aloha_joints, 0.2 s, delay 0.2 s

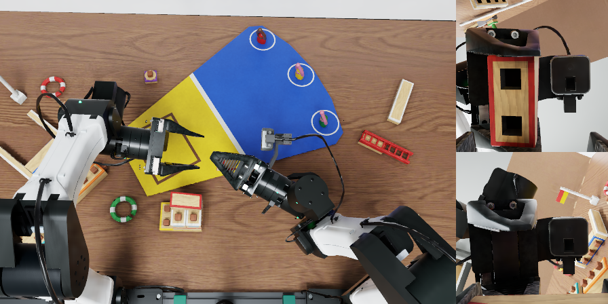R joints 37 94 20 80 -26 72, 269 37 197, 47 88 9, 36 -10 -93, 63. L joints -2 96 66 -65 77 -61, 276 82 209, -4 -97 -23, 92 -13 38, 56. Camera 15 40 893, 36 -3 -93, 0 -100 3
[-0.038, 1.676, 1.146, -1.134, 1.336, -1.071, 0.56, 0.642, 1.646, 0.345, 1.405, -0.452, 1.259, 0.63]

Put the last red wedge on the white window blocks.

[-0.050, 1.658, 1.130, -1.114, 1.380, -1.089, 0.56, 0.631, 1.630, 0.351, 1.401, -0.435, 1.252, 0.51]
